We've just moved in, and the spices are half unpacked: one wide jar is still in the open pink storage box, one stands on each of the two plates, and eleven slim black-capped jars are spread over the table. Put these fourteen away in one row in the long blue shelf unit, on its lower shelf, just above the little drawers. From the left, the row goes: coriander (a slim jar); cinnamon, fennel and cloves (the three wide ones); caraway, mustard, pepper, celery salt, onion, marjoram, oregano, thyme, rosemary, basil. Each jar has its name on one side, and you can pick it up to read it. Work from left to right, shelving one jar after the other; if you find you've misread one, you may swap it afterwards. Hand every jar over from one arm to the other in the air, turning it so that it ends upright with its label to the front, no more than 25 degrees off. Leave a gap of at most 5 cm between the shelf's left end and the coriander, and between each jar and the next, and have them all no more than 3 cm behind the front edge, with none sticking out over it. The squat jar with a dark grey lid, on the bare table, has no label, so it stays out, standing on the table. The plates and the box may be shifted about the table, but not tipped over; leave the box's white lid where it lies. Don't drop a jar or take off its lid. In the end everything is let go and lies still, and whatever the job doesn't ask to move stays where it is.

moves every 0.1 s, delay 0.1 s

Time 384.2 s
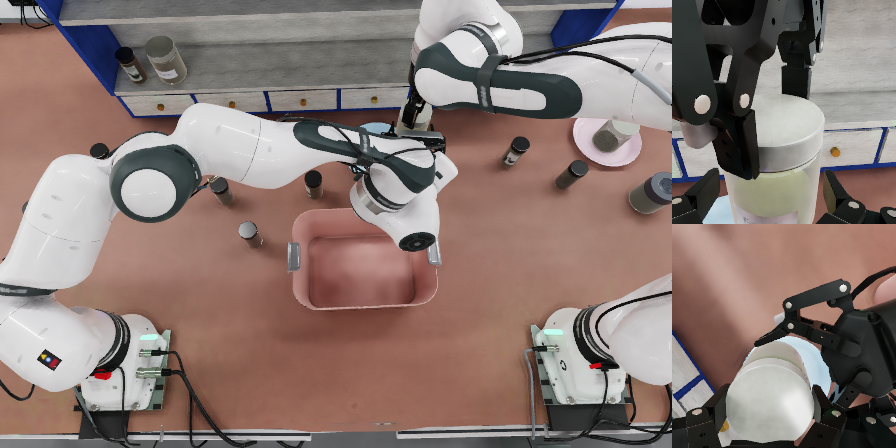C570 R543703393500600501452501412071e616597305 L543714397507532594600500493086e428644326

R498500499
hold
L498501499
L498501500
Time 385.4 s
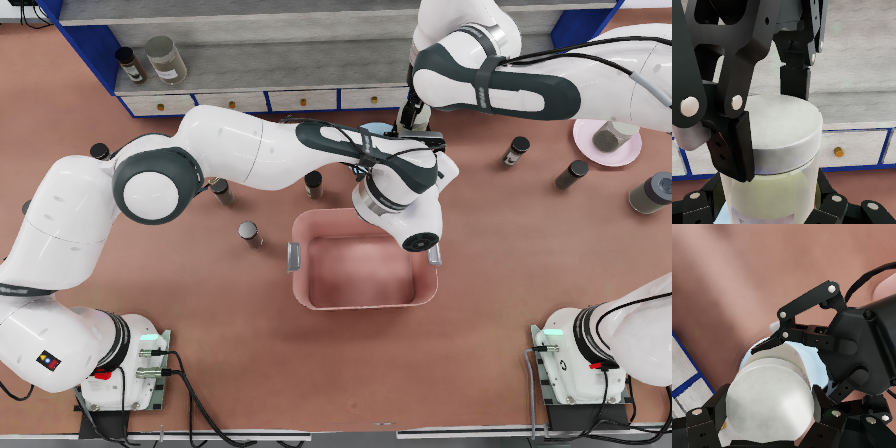C570 R543703393500600501452501412071e616597304 L542714397505533594600500495070e429644326

hold
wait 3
R500500500500500500515
R500500500500500500515
R500500500500500500515
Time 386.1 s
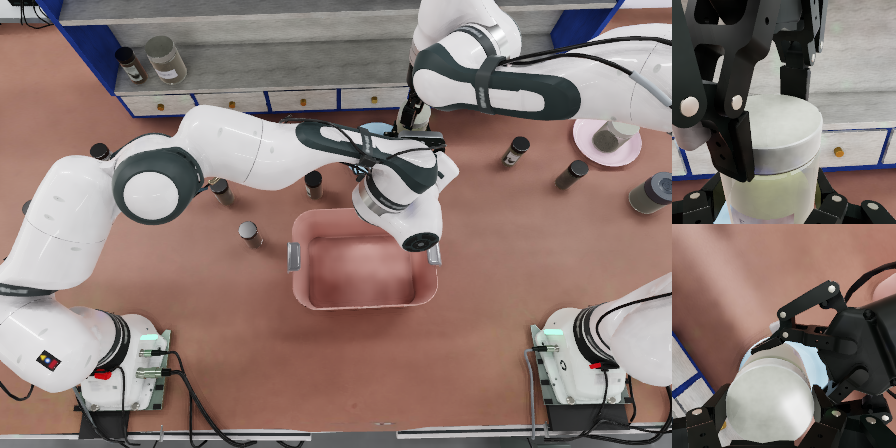C570 R543703393500600501452501412074e616597304 L542714397505533594600500495070e429644326

R500500500500500500512
L501498500
L501498500
L501498500
L501498500
L501498500
L501498500
L501498500
R500492500 L501498500
R500483500 L501498500
R501476500 L501498500
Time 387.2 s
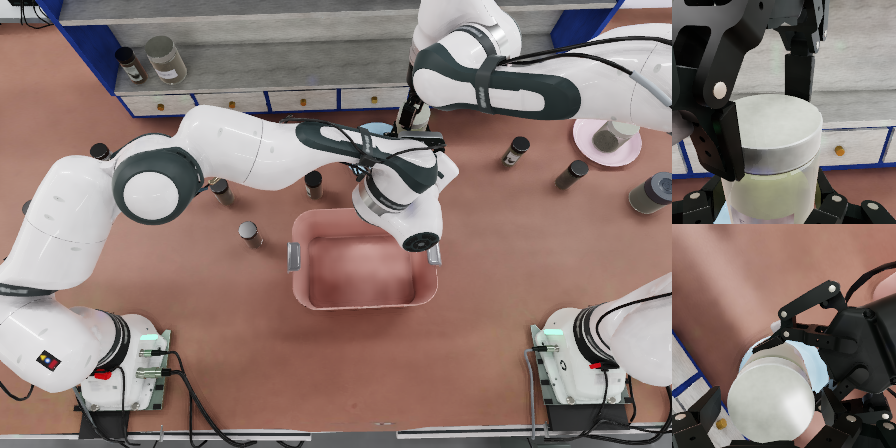C570 R542703394500600501452501412086e616597304 L542715397504533594600500495070e429644326

R502472498 L501498501
R510479497499498499500 L492498503
R517487497499497499500 L483498504
R527496497499494499500 L469498507501499500490
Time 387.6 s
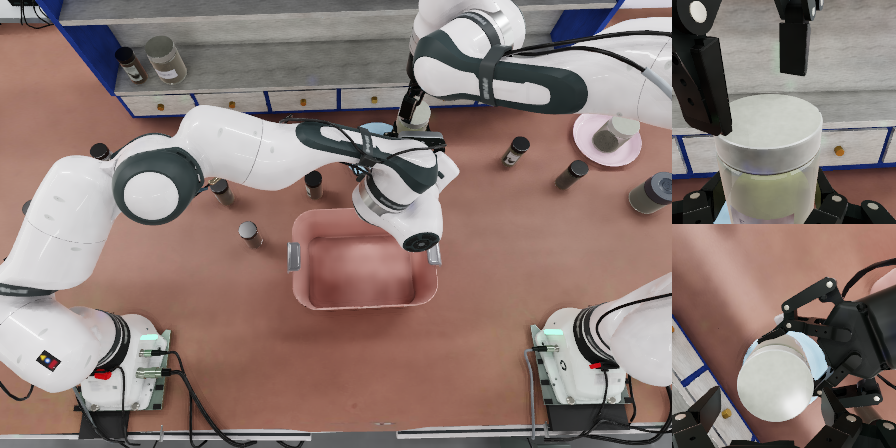C570 R542697394500600501453501412086e617597304 L542714397504533594600500496070e428643326

R535501498499492499500 L455498509
R534502496499493500500 L454498507500499500490
R537503494499492500500 L448497506500498499490e468463506
R538502494500491501500 L446497504e467461503
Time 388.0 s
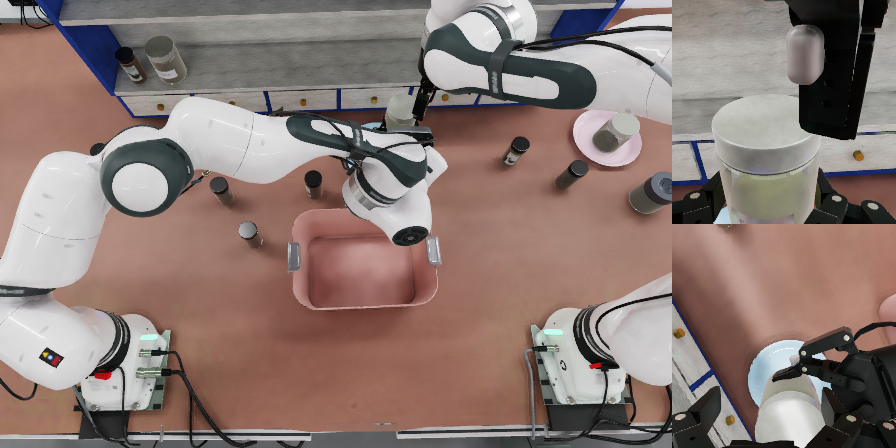C570 R550698397501600500460501408086e619596303 L533714402502532595600502497070e424639328

R541503494500490501500 L443498502499498498490
R543504494500490501500 L439499502499498498490
R544505494500490501500 L437500503499498498490
R543505494501490501500 L436500503499498498490
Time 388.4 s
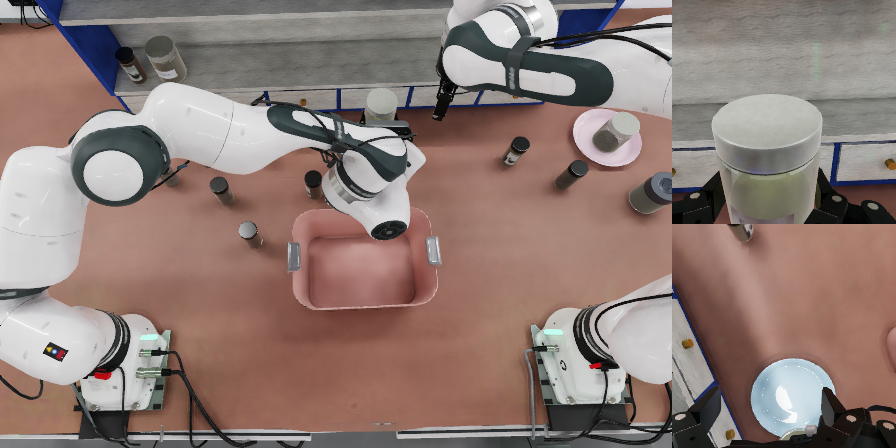C570 R560700398501600500470500405086e622595301 L520713404499531595600502500070e416632329

R543505494501489501500 L436500503498498497490
R543505494501489501500 L437500503498497497490
R543504494501489501500 L437500502498497497490
R542504494501489501500 L438499501498497498490
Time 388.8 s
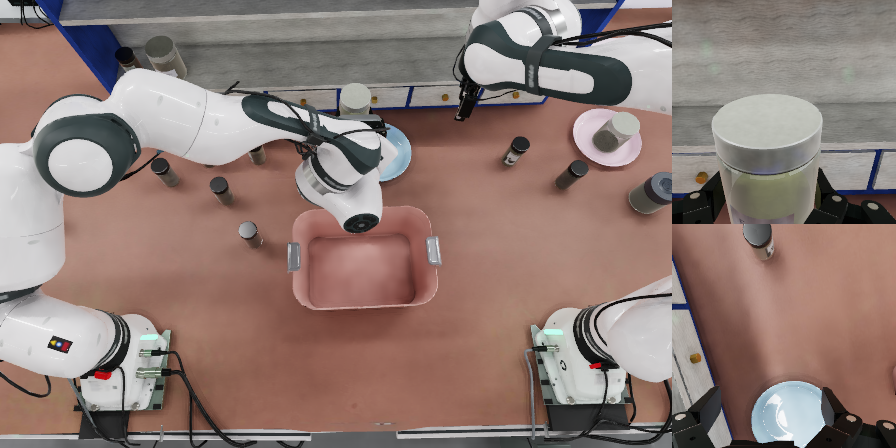C570 R572702399501600500481500402086e625594300 L504713408497531595600502503070e408625330

R542504494501489501500 L438499500498497498490
R541505494501489501500 L439499500498497498490
R541505494501489501500 L438498499499497497490e472464478
R541505494500489501500 L438498499499497497490e473465476
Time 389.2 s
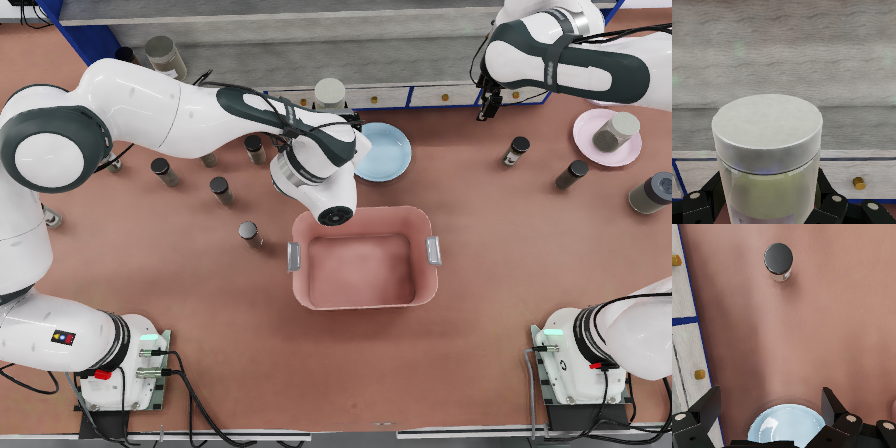C570 R583704401501600500492500400086e628593299 L490714411494532595600502505070e401619328

R541505493500489501500 L438497499499497497490
R541504494501489501500 L437497500499497497490
R540504494501489501500 L437497500499497497490
R540504493501490501500 L438497501499497498490
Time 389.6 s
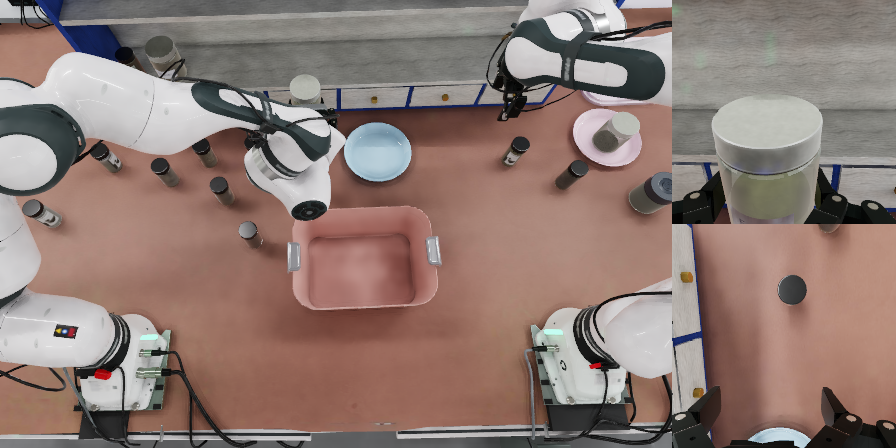C570 R595706402501600499504499400086e631592298 L475714413492532594600502508070e394613324

R540504493501489501500 L438497501499497498490
R540505494501489501500 L440496501500497497490
R539505494501489501500 L441496501500497497490
R539505494501489501500 L441496501501498497490
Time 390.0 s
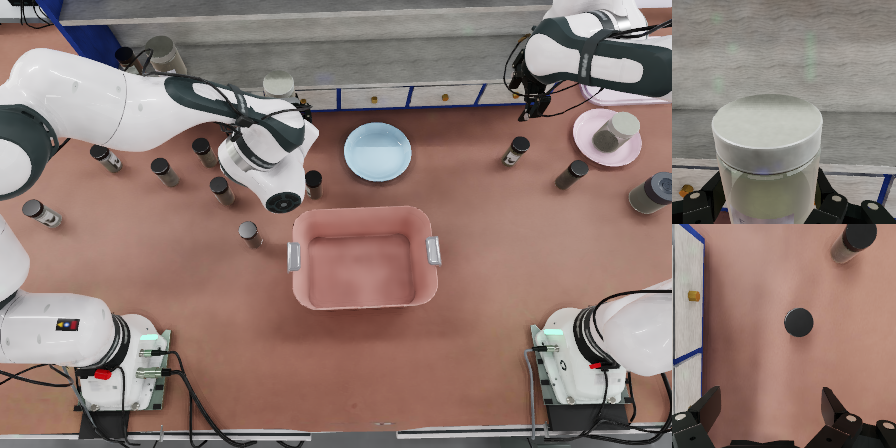C570 R606708404500600499515499401086e633592298 L460714416488533593599502512070e389608320

R538505494501489501500 L442495502501498497490
R538504494501489501500 L443495502501498497490
R538504494501489501500 L443495502501498497490
R538505494501489501500 L444495501501499497490
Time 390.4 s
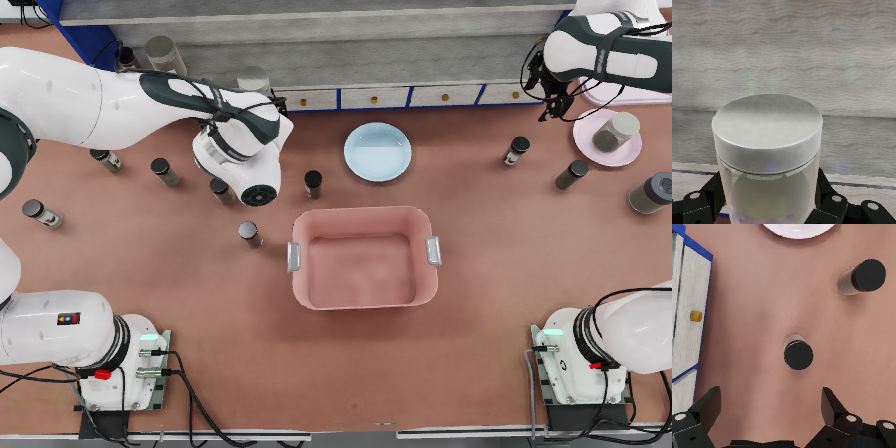C570 R618710405500600499526499403086e634592298 L445713419485533593599502516070e384604316

R537505495501489501500 L444495501501499497490
R539506495501488500500 L444496504501499497490
R540507496501488500500 L445496507501498497490
R536508496501489500500 L452497507501498497490
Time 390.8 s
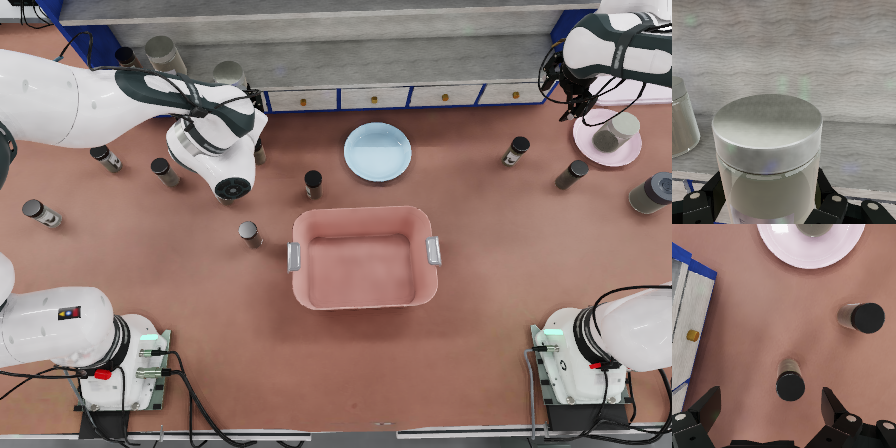C570 R629711405500600499537499407086e636592298 L430713423483533593598502517070e381601313

R539509497501488500500 L460499513501499497490
R542511499501487500500 L467500518
R536510499500489500500 L475501516500500497490
R538512500500489500500 L482502521500500496490
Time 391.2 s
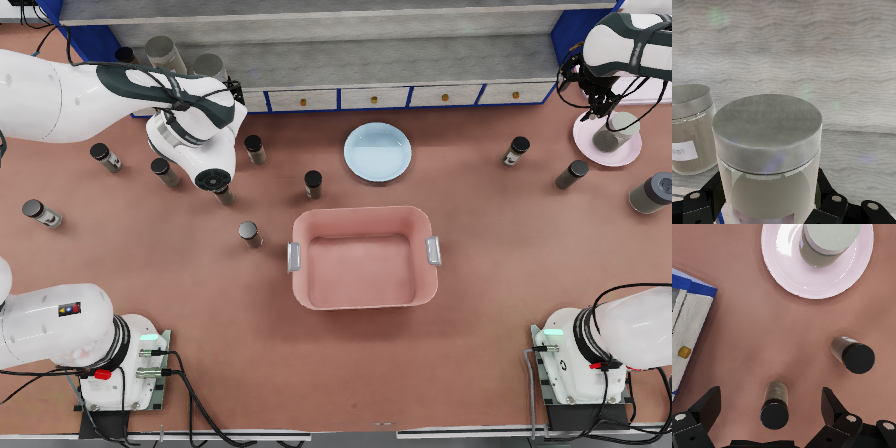C570 R641712406500600500548500412086e638592299 L419713428481532593598503519070e378601312

R540513502500488500500 L489503526499500496490
R534512503500490500500 L493505524499501496490
R538512504500489500500 L494509527498501496490
R540512505500488500500 L493512530498501497490
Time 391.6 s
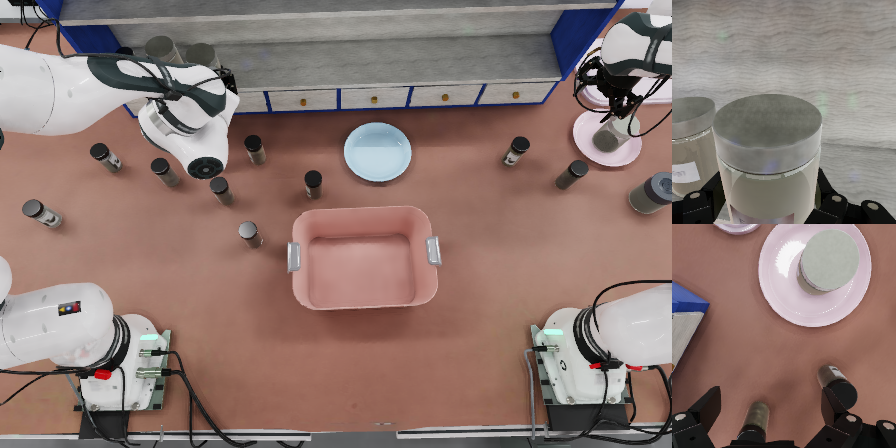C570 R651715406500600500556500417086e639593301 L417711434481531593598502519070e377602314

R534510506500490500500 L494513526498501497490
R538511507500489500500 L494514527498501498490
R541513508499488500500 L494514528497501498490
R534511507499490499500 L495512523497501498490
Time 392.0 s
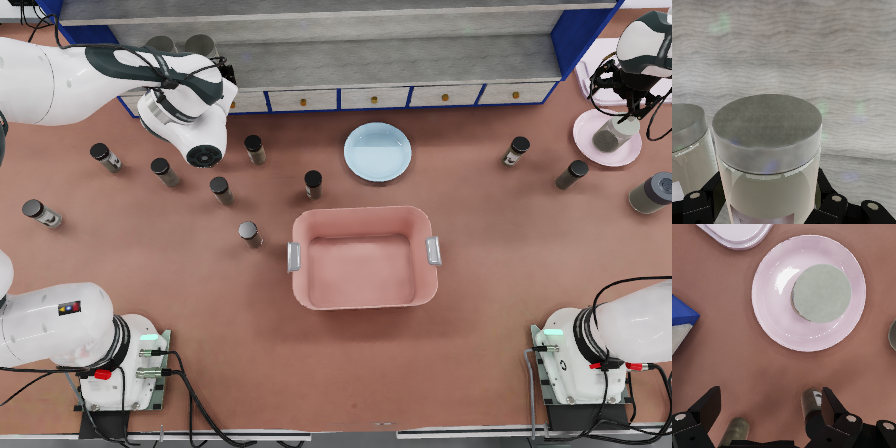C570 R663717407499600500567501426086e640594304 L415712442481530593598501520070e374605319

R538514508499490499500 L496514518498501498490
R539516508500489499500 L497516512498501498490
R532514507500491500500 L498516507498501498490
R533518506500491500500 L498515504e490509511
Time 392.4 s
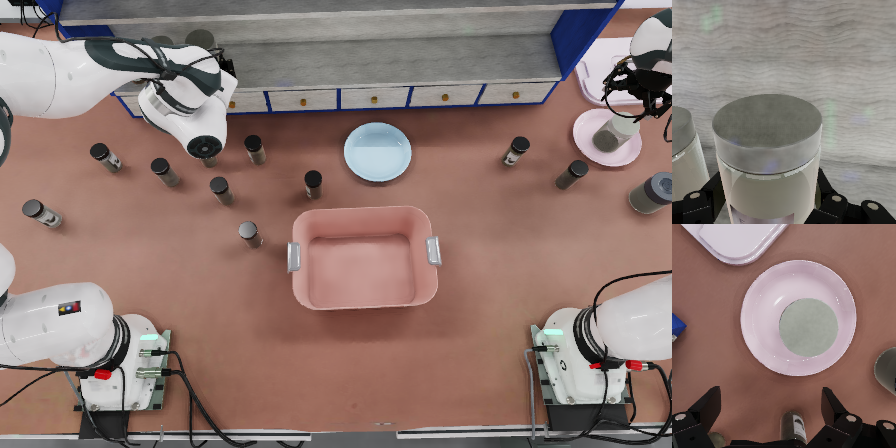C570 R673720409500600500574500433086e642596309 L414714446481531593598501520070e373608322

R532519506499491500500 L498513503e490508509
R528518506499492500500 L498510502
R524519506499494500500 L498509501
R520519505500495500500 L498507501
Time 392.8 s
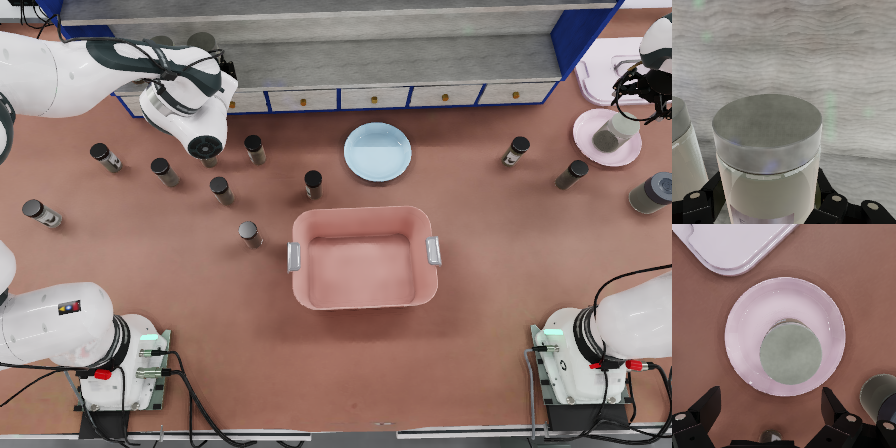C570 R680724409499600500579500438086e643598313 L414717446481532593598501520070e372609324

R516518505500495500500 L498507501
R513517504500496500500 L498506501
R509512503 L498506501
R506511503 L498506501
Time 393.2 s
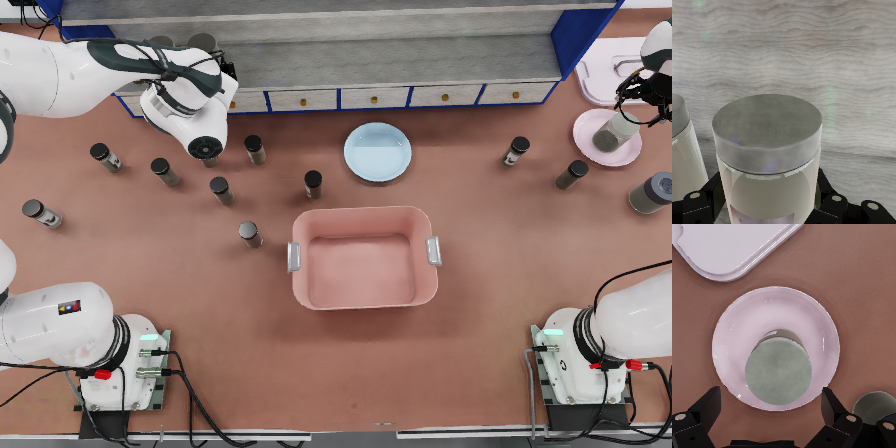C570 R685729410500600500581500442086e643600317 L414717446481533593598501519070e372610324

R504511503 L498506501
R503512503 L498506501
R503514502 L498507501
R503515502 L498507501
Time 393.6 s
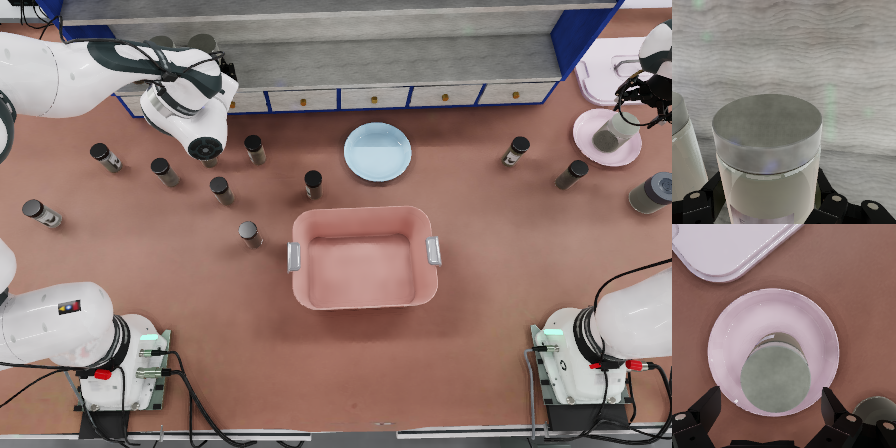C570 R686731410500600500582500442086e643601319 L414718446482532593598501519070e372610325

R503512502 L499505501
R502509502 L500503501
R502506502 L500503500
R502504502 L500503499
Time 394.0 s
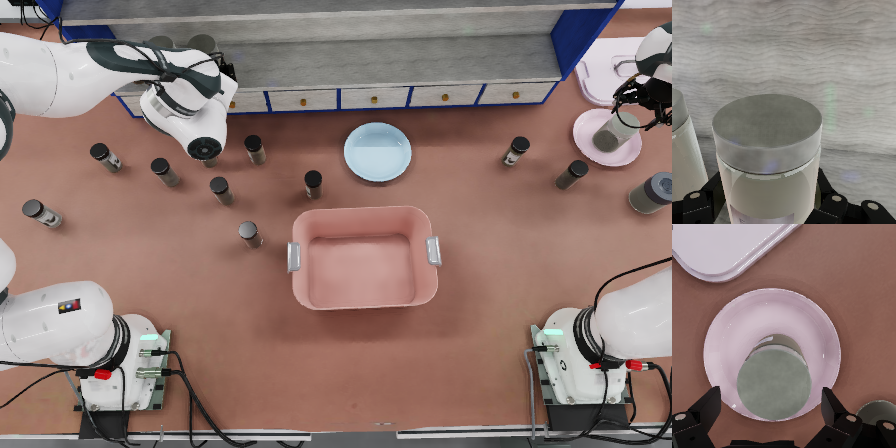C570 R686733410500600500582500442086e644602320 L414719447482533593598501519070e371611325

R502504502 L500503499
R502504501 L500503499
R501503501 L500503499
R500502500 L500503499
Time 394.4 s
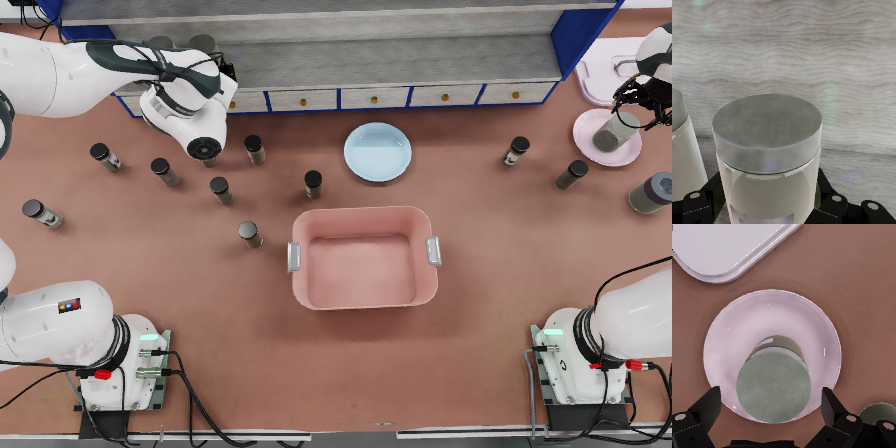C570 R686733411500600500582500443086e644602320 L414719447482533593598501519070e371611326

L500503499
L500503499
L500503499
L500503499
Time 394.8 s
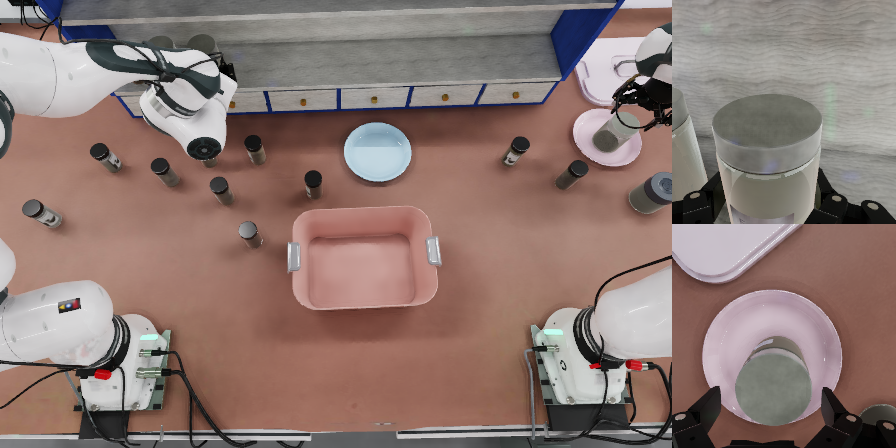C570 R686734411500600500582500443086e644602321 L414719447482532593598500519070e371611326

L500502499
L500502499
L500502499
L500502499
L500502498
L500502499
L500502498
L500502498
L500502498
L500502498
L500502499
L500502498
L500502498
L500502498
R500505500 L500502498500500500516
R500511500 L500502498500500500516
R501515500 L500501498500500500516
R501519499 L499499499500500500511
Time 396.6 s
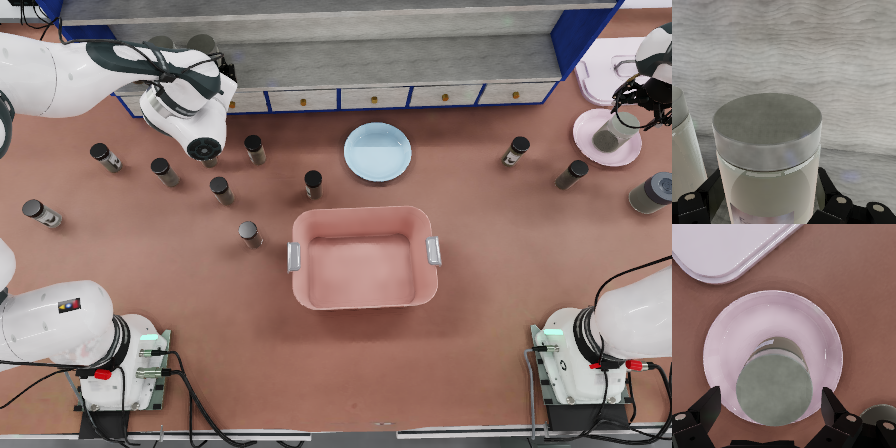C570 R686734411499600500582501442086e644603321 L414721446482533593598500519087e370611326

R501519499 L499492499
R500518499 L498485498
R500514499 L499482494
R500510499 L499479490
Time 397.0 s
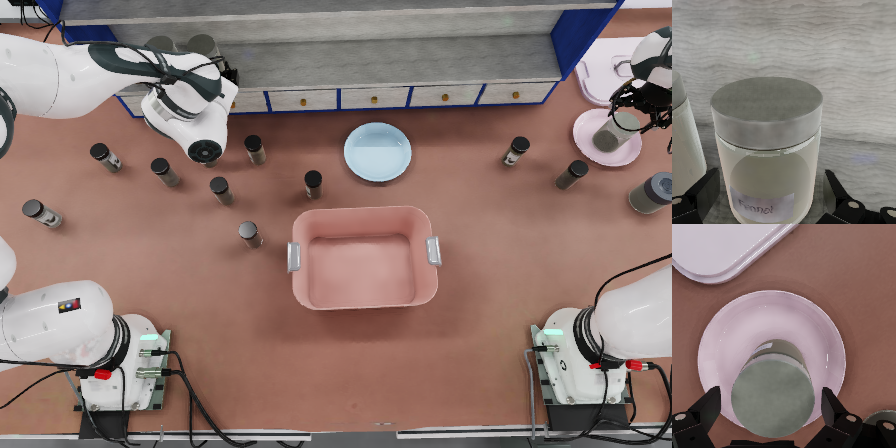C570 R687738411500600500582500442086e644604323 L414722445482534592598499519086e370612326

R500507499 L499477487
R500505499 L498474484
R500505499 L496473482
R501504499 L495473480
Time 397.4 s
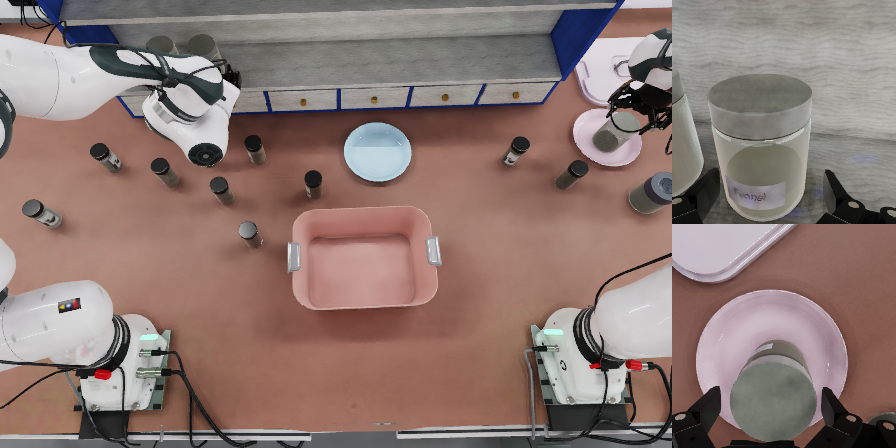C570 R686739411500600500582500443086e644604324 L416721443484535592598499517086e371611325

R501503499 L494474478502498502500
L493474476502498502500
R500500499500499499460 L493476477502497502500
R499499500500499499460 L492476478502497501500
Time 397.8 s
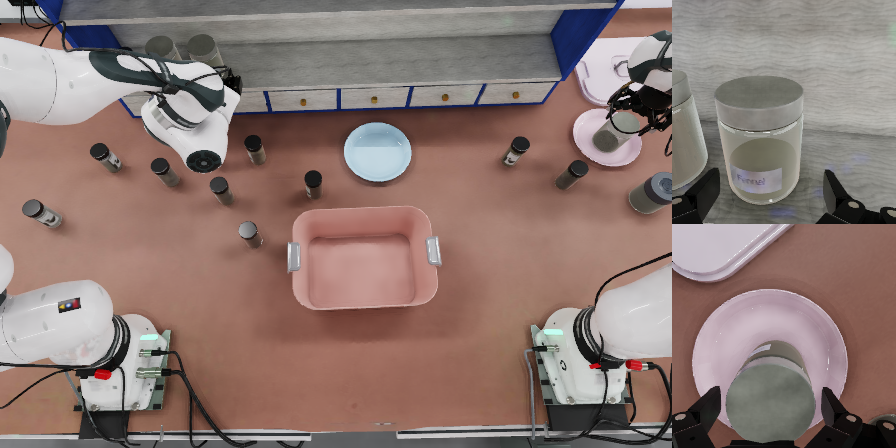C570 R687740411500600500582500443086e645605324 L418720438486534593599499516086e372608322

R499499499500500499460 L492476477502496501500
R499497498500500500460 L492476474502496501500e506479470
R499489498500497499460 L494476470502497502500e507478468
R499481498500495499460 L496476467502497502500
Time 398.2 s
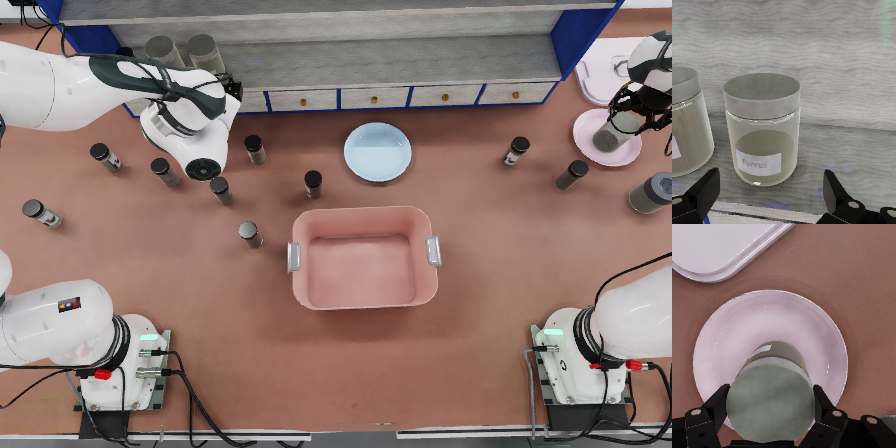C570 R687740411500600500582500443072e645604324 L419718432486535593599498516086e373605318

R498466498500490499490 L499477466502498502500
R497451498500487499490 L503476466502498502500
R497451497499488499490 L501477474503498502500
R493445495499486499490 L506477478503499502500
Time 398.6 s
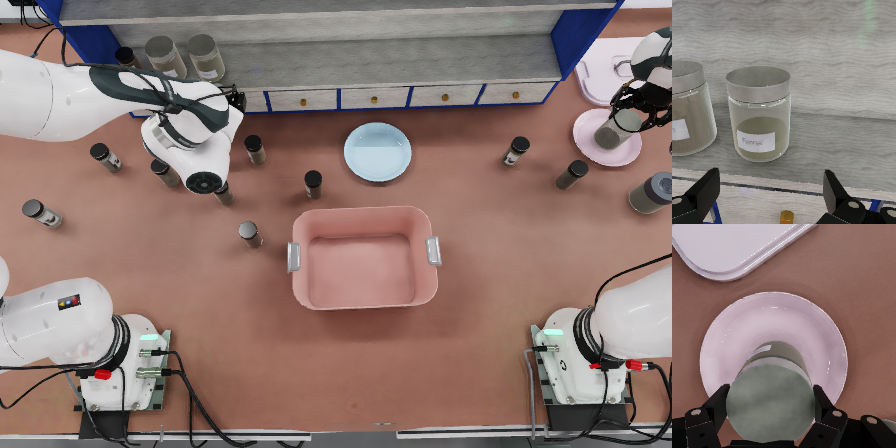C570 R686734412499600501587502451072e645603321 L423717423488536592599498514086e375602313

R490443494499483498490 L510479480503499502500
R490447494498483498490 L512480482502499502500
R483448493498480498490 L520481482502500502500
R477450492498478497490 L525480482502502502500
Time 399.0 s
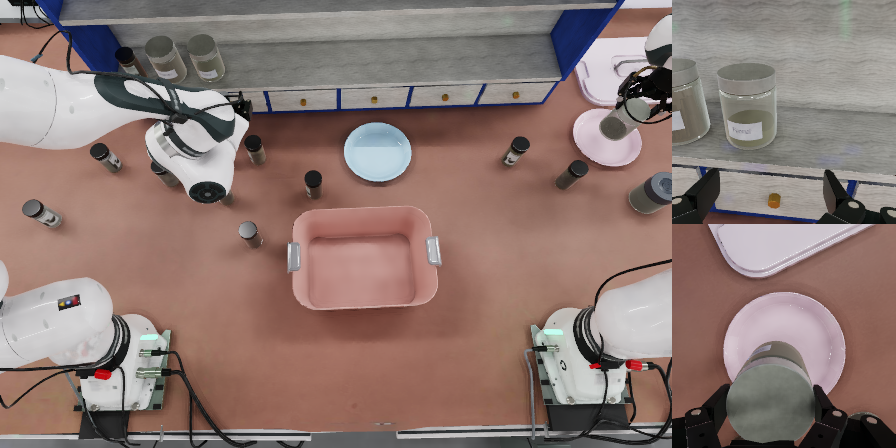C570 R682722412497600501594503466072e644598314 L429717418490537592599498512086e377600311

R480459492498482497490 L521481485503501503500
R473464491499481497490 L522481485502502503500
R468468489499480497490 L523482484502502504500
R472473487499482496490 L519482487502501504500
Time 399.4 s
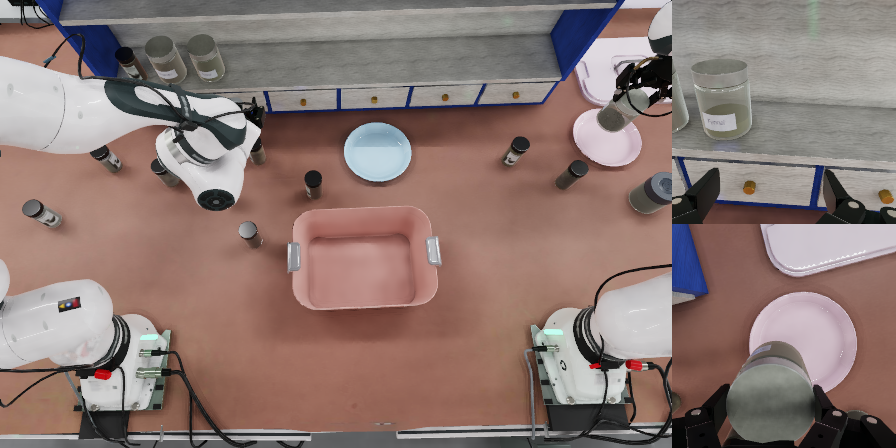C570 R674714412497600501599503485072e643596308 L438716414495537593600496507086e379600310

R467477485499482496490 L521483486502501504500
R464480484499481496490 L522483487502502504500
R465482484499482496490 L521484488502502504500
R462483484499482496490 L523485488501502504500e507496492
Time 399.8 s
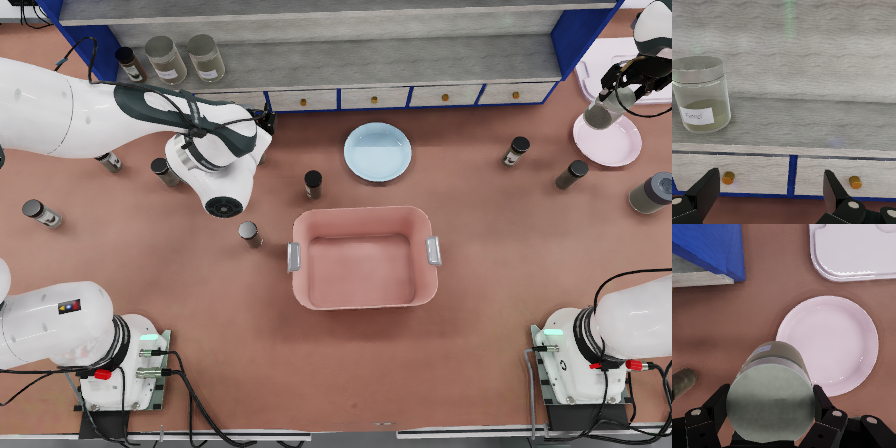C570 R662711411497600501600503503072e641594304 L446716410499538593600496502086e380600310

R460484484499481496490 L524486488501502505500e506497494
R462484484499482496490 L524487489501502505500
R461485484499481496490 L524490489500502504500
R460485484500481496490 L525492490500501504500
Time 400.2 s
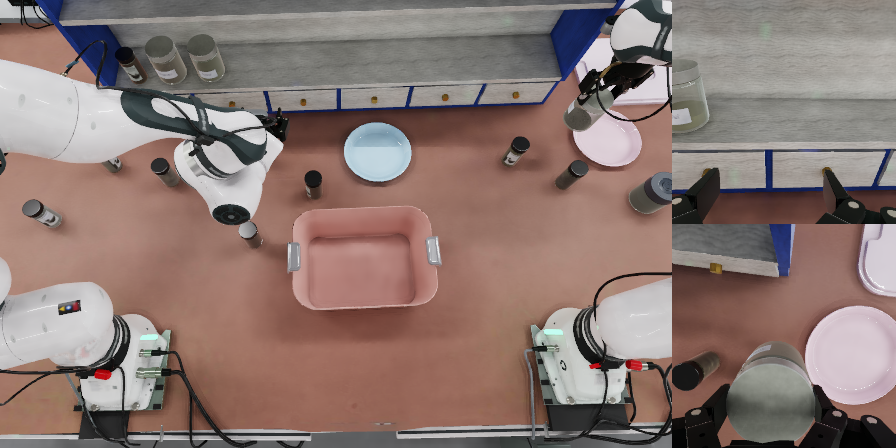C570 R648711409497600500598503521072e639593301 L454714406504537593600497497086e382600310

R463485485500481496490 L526494491500501504500
R462484485500481496490 L529493491500501504500
R462484486500481496490 L531494491499502503500
R464485487501482496490 L530493492499502503500
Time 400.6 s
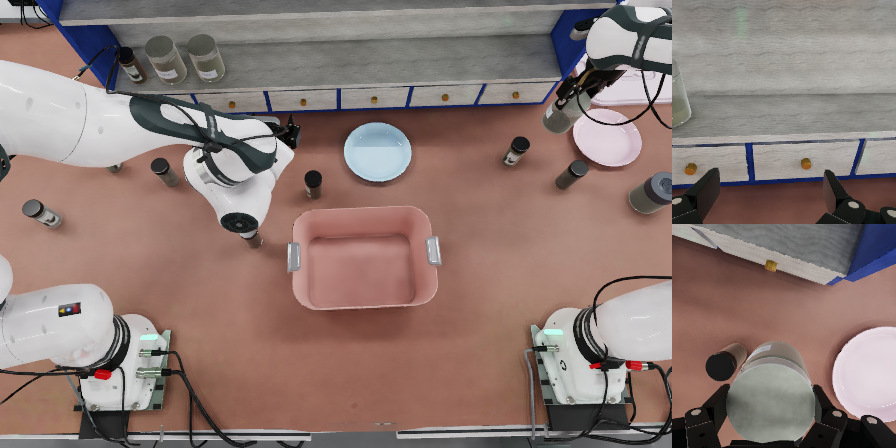C570 R634710407497600500592503539072e637592299 L462714401508538592600497493086e383600310

R464485487501481496490 L530493493499502503500
R463485487501481496490 L530493493499502503500
R465485488501481496490 L530493493499501503500
R464485488501481496490 L531494492499502504500
